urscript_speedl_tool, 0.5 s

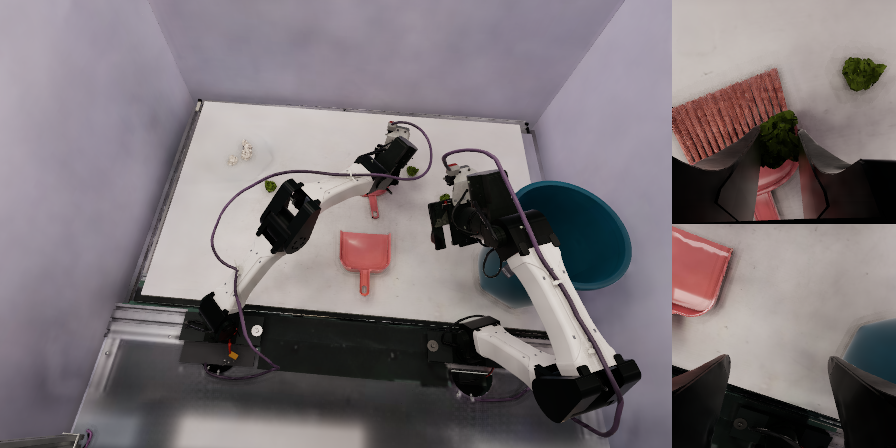R 270 740 362, -15 82 55, 96 0 27, 76. L 159 891 638, 20 63 75, 97 0 -26, 25. Camera 947, 1 89 46, 100 -1 0

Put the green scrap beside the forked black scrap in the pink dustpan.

speedl(in_tool([0.031, 0.004, 0.049, -0.26, 0.03, 0.35]), a=5) # right
rq_move(22) # right
speedl(in_tool([-0.093, -0.023, -0.112, 0.12, -0.43, -0.17]), a=5) # left
rq_move(186) # left
